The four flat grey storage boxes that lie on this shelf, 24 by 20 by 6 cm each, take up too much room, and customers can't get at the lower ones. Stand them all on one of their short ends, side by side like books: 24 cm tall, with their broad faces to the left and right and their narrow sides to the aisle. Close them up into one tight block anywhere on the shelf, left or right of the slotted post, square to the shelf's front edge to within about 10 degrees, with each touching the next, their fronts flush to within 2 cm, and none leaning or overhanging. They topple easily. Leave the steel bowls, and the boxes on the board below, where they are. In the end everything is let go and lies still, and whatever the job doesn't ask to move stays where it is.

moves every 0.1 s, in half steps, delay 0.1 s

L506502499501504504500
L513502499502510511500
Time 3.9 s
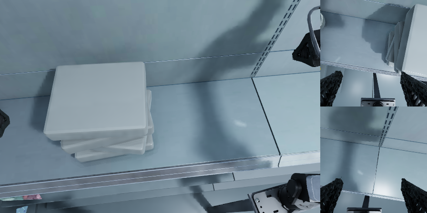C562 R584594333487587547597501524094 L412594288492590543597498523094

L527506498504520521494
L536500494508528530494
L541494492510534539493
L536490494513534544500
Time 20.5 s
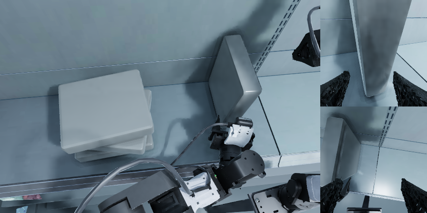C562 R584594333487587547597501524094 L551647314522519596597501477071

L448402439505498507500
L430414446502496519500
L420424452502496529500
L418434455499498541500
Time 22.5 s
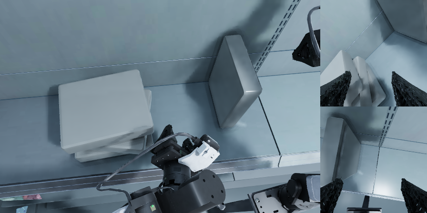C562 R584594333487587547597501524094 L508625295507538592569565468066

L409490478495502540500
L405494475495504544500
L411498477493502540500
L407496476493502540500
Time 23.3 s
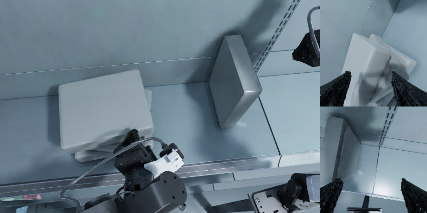C562 R584594333487587547597501524094 L484624291493544590540584462066

L411504475493502540500
L419502476494502538500
L431502479495502534500
L435502480496502530500
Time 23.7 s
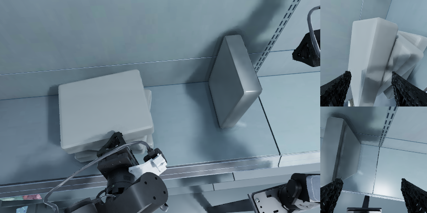C562 R584594333487587547597501524094 L475624290487545588527587459066

L441502481496502526500
L449500483497500522500
L456500484496500520500
L462500488496500518500
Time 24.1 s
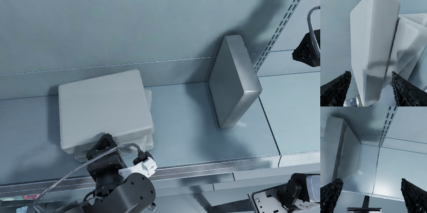C562 R584594333487587547597501524094 L469625289482545587517589457066

L462500488499500516500
L464498488499500512500
L464498488499500512500
L470498489500500510500
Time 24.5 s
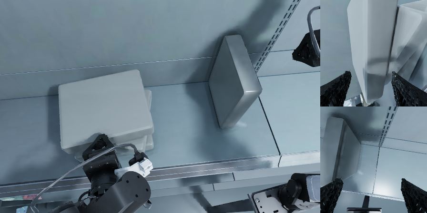C562 R584594333487587547597501524094 L466625289479546586512589456066

L476500489500500508500
L482500488
L482500488
L482500488
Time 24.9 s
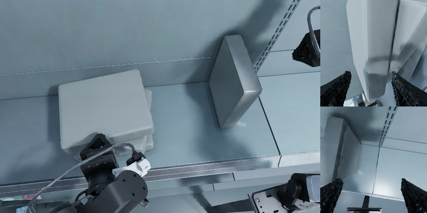C562 R584594333487587547597501524094 L465625289478546586509589455066

L482500488
L482500488
L484500488
L484500488
L486498491
L487498493
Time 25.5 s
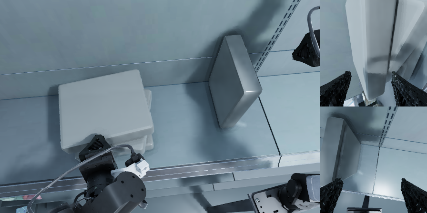C562 R584594333487587547597501524094 L464625288478546586509589455066

L489498494
L486498517506498501500
L483498539508498502500
L485496560512500501500
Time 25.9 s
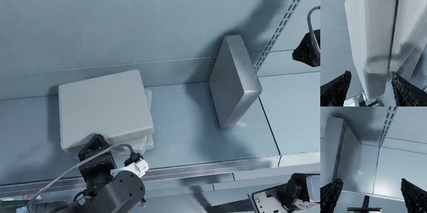C562 R584594333487587547597501524094 L462625289476546586508589455066

L499490569516504499500
L511510562516508499500
L515530552517508498500
L513536544513508497500
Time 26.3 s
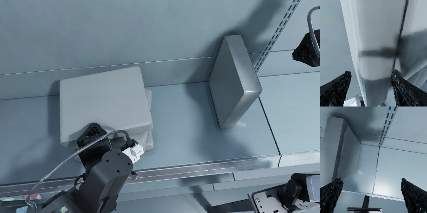C562 R584594333487587547597501524094 L459629298473543586506590457066

L508536539509508498500
L504536536502510500500
L503536535499510504500
L503536531495510505500
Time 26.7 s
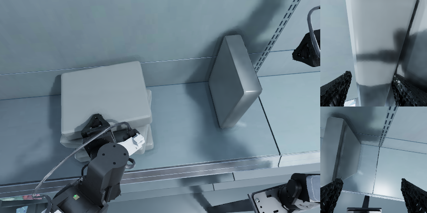C562 R584594333487587547597501524094 L459630306473534590509594467065

L504538528490512506500
L505528524489512504500
L506518522491510502500
L508518512489510502460
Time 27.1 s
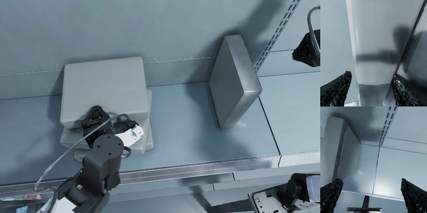C562 R584594333487587547597501524094 L459630311473531591509595470065

L509518504489508502460
L509512506494508499465
L507512506494508499466
L507512506494506499466
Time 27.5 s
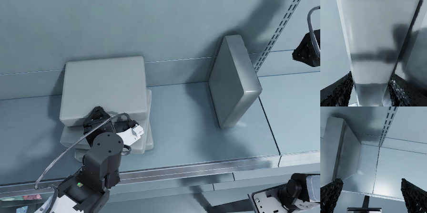C562 R584594333487587547597501524094 L459631312473533591507594468055

L510490494494506499490
L509468486494506499490
L512438474494506499490
L512408464496506499490
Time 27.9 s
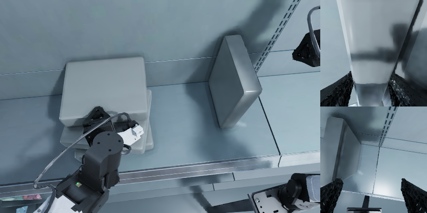C562 R584594333487587547597501524094 L459630311474535590506594465055

L512392466
L511380470508502492490
L504408480510498492490
L501436486510496492490
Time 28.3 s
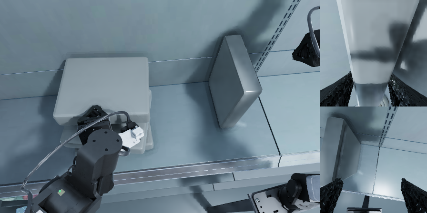C562 R584594333487587547597501524094 L461618306477539589502592460055

L497456493510494492490
L499456496514494491490
L502448500519494488490
L503442503521494486490
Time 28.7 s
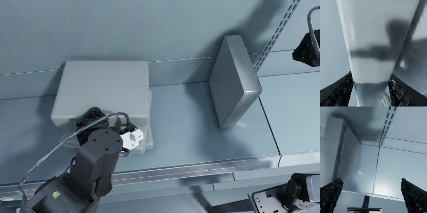C562 R584594333487587547597501524094 L460620305476542587500590456055

L503442503521494486490
L503442505521494486490
L503442505521494486490
L503444503521494486490
L503442503521494486490
L503442505521494486490
L503444505521494486490
L503444505521494486490
L503444505521494486490
L503442505521494486490
L503442505521494486490
L503444505519494486490
L503446505519496486490
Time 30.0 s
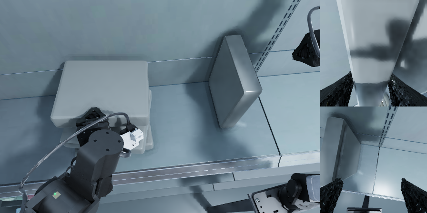C562 R584594333487587547597501524094 L460619305476542587500590457055

L503446505519496488490
L503448505519496488490
L503448505519496488490
L515444505521496480490
L525442506520498474490
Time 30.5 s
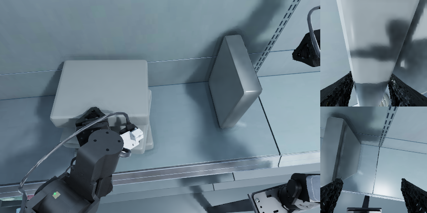C562 R584594333487587547597501524094 L460619305476542588501590457055

L545436508523498460490
L558434508523498450490
L570438509523498442490
L576446510519498439490
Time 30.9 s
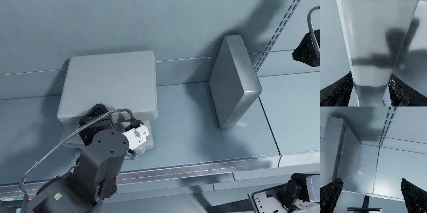C562 R584594333487587547597501524094 L466614305482539590514592463055

L577450511518498436490
L581448512518498434490
L584444510519498431490
L590442511520498429490
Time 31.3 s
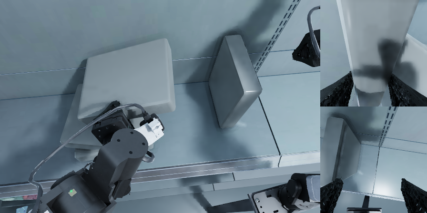C562 R584594333487587547597501524094 L478612306493540592537586466055

L593438514522498425490
L595436517523498423490
L595440517521498423490
L595444517521498423490
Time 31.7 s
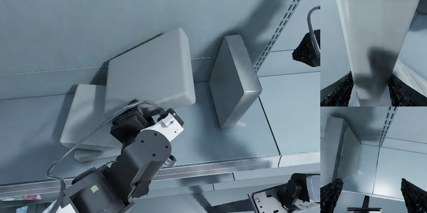C562 R584594333487587547597501524094 L489611306501538593556576468055

L597454515519498420490
L599464515517498420490
L597476515516496419490
L597480515516496417490
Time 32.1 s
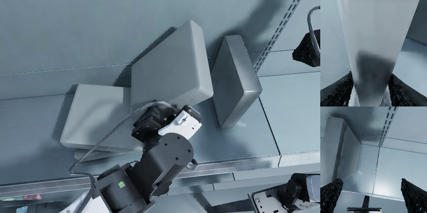C562 R584594333487587547597501524094 L501614308510534593575559470055

L591488514514496417490
L585494514514494419490
L563486512513494431490
L555498510512494435490
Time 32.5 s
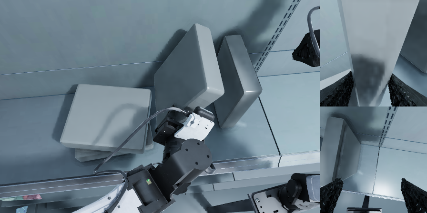C562 R584594333487587547597501524094 L513622309517531594588537471054

L550508507510494437490
L544514505508494442490
L546528504506494446490
L548532506505494448490
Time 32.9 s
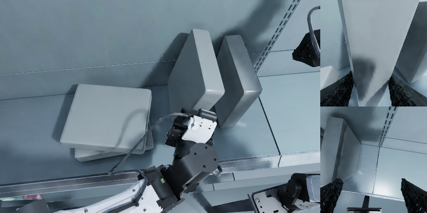C562 R584594333487587547597501524094 L520629311521527594595517474054

L554538508507494448490
L564518514507494459490
L575486521510496465490
L581460524511498470490
